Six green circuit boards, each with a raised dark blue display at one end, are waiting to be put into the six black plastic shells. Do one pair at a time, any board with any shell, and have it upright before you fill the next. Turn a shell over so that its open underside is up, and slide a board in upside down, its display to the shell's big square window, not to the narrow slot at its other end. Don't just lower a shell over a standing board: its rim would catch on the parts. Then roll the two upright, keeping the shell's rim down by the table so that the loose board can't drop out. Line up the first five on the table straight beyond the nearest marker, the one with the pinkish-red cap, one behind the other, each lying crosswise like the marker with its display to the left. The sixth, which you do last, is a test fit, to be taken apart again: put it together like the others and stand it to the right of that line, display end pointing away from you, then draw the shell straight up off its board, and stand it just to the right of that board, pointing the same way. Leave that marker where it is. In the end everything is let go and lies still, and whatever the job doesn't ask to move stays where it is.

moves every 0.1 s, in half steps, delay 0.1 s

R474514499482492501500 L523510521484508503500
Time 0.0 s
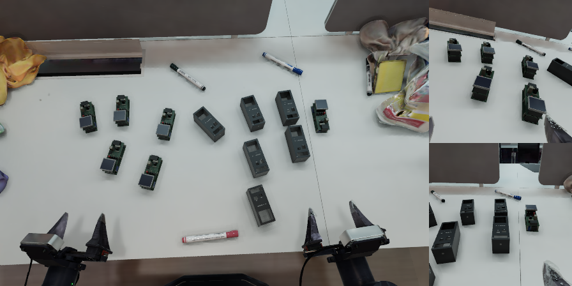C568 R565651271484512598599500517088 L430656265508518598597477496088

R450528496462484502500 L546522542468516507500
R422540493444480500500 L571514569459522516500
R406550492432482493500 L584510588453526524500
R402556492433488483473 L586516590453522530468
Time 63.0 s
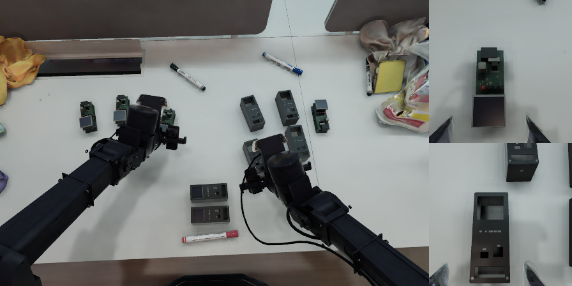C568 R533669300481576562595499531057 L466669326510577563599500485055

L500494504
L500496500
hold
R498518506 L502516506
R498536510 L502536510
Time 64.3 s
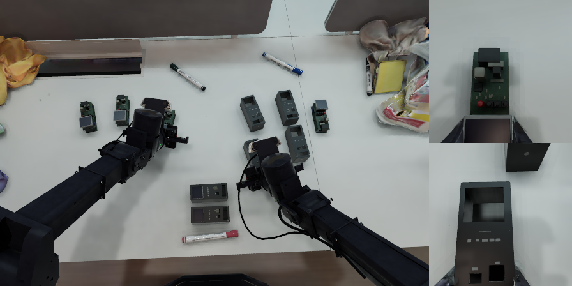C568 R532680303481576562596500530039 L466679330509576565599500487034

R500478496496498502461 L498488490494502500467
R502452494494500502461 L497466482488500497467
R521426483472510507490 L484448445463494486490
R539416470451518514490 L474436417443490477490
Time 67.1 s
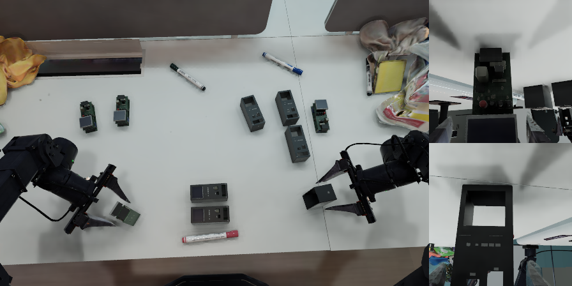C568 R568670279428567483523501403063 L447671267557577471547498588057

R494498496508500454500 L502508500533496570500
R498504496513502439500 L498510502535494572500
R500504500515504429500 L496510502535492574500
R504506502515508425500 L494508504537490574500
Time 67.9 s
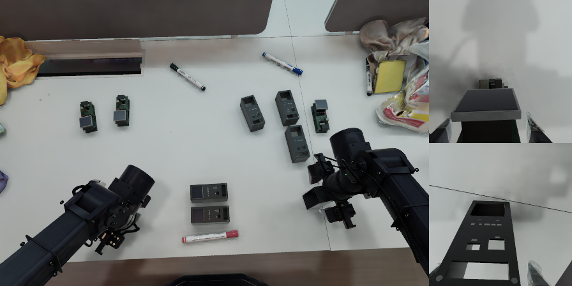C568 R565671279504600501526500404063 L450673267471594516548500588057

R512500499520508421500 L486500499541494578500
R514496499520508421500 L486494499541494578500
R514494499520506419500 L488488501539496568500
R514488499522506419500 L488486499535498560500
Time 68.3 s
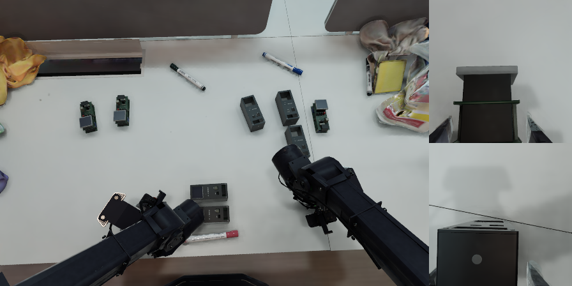C568 R564672279550586512525499403063 L450675266433566534546501589057

R512486499521504427500 L490486502522498537500
R512484499519502435500 L490486502511500519500
R512484501512502460500 L492486504504500506500
R512486501507502480500 L492490502500502506500
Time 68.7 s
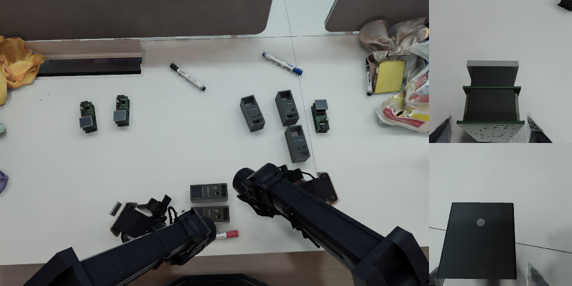C568 R565673278578560519524499403063 L450674266424552539545499589057

R510486502504500492500 L494492500500502506500
R508490500500498494500 L494492500500502506500
R508490500500498494500 L494494500
R508490500500498494500 L496496500
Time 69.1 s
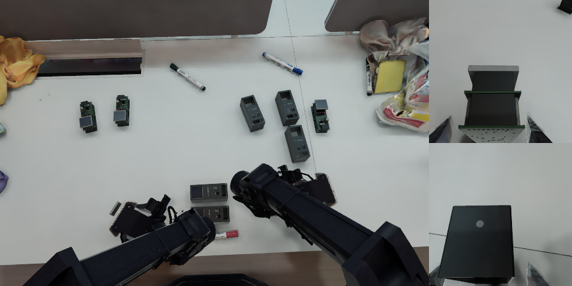C568 R565672279579558519523501403063 L449673266423551539545500589057

R506492500
R504496498
hold
hold
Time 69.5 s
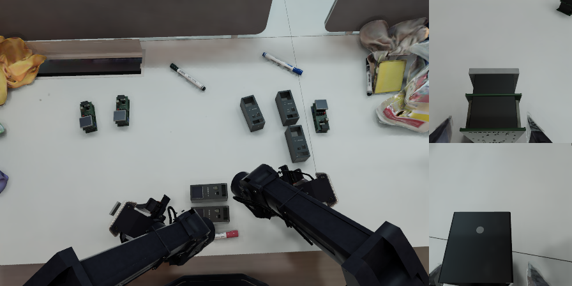C568 R566671279580557520524500403063 L449673266423550539545500589057

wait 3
R504498504
R508496508498502500500
R506498506498502500460
R502500502498500500460
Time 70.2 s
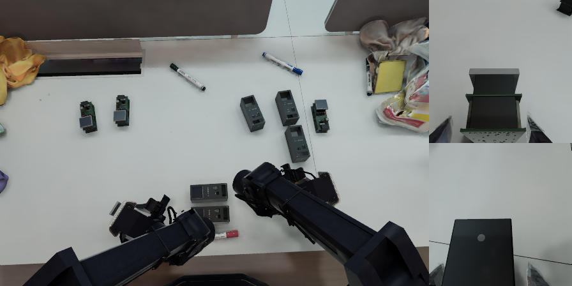C568 R567670280580557519522501402049 L449673266423550539545500589057

R498502500498498500460
R498504500498498500461
R492482502498502506461
R486460505498506510461
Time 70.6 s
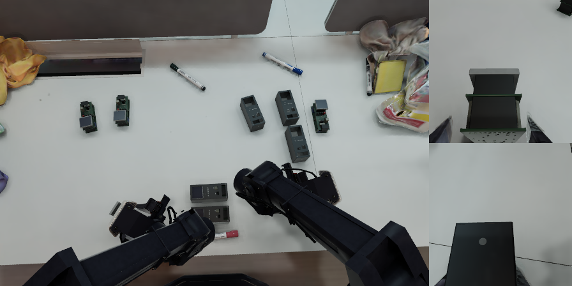C568 R567669280580557518522501402039 L449673266423550539545500589057

R457458512496520536490
R435470517493532558490
R419488522493534574490
R413502522493532578490
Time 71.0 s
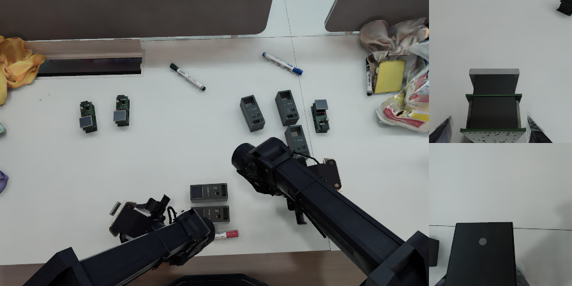C568 R556661285560580507505506400039 L449673266423550539545500589057

R405514524492526580490
R399514532496522584490
R394514535502516586490 L508500502
R392510539506512588490 L514498505
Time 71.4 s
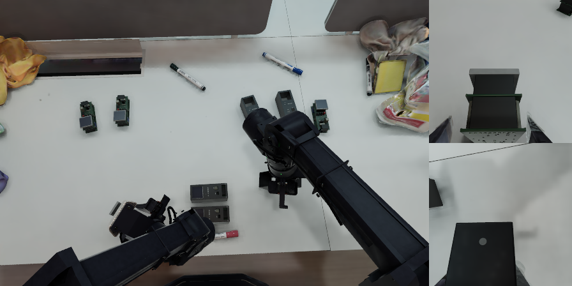C568 R540664290515599499486501401039 L449673267423550539545500589057

R390508543510504589490 L512500503500502502460
R388508547514498591490 L504504498498500502460
R398528544516492581490 L502504498498500500460
R408540540517488573490 L502504498500500500466
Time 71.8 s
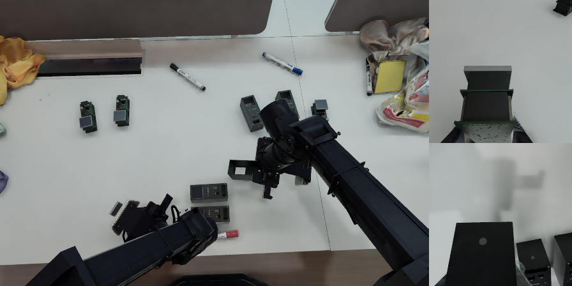C568 R523669296465594504483497401039 L450672267423550540546500589034

R435542531514488549490 L504480500498498498466
R457540522511492530490 L508456502498496494466
R475528515507496518490 L525432513493486478490
R480516509505496514490 L541424520490476466490
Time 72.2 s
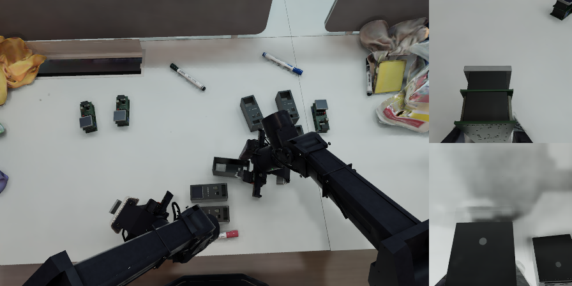C568 R517679299448585506487499401039 L453665269425555537542497590034

R484504507506496510508 L559442527488470447490
R488500505504496508500 L565464529487468437490
R488500505502498506518 L581480534483470429490
R488500505502498506518 L588488538481476427490
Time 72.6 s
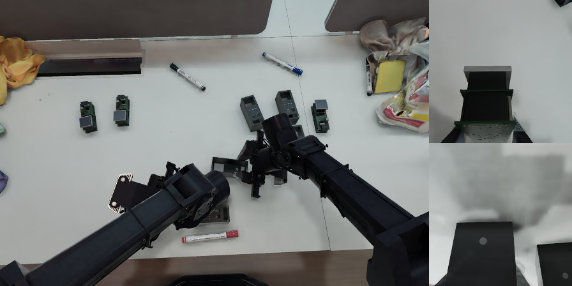C568 R516680300446584507487500401047 L465655277447583520519489598034

R492466504504496506510 L596490542481484423490
R494432502508494504500 L604490547483488421490
R524426501530474495500 L606490549490496417490
R552442498551456486500 L606490549498502416490
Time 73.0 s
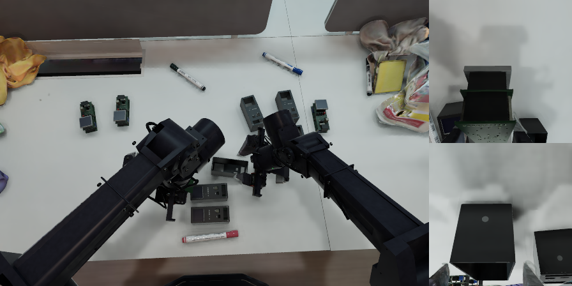C568 R517672300447584510492507401056 L482653285490599507504493600034

R570464497559446477500 L610486555508510414490
R572470497561444473500 L612480557514514413490
R570470499561440471500 L608490557520520417490
R568470503560440467500 L604502555524524421490
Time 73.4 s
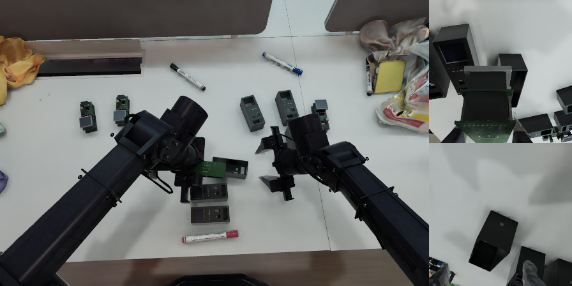C568 R533666297457587524528538412056 L498655294539592510505488599034

R568470505558440463500 L580516542521520443490
R570470505556440458500 L555522530518514461490
R572470505552440454500 L535522520511508476490
R572470505548440450500 L523520513507506484490
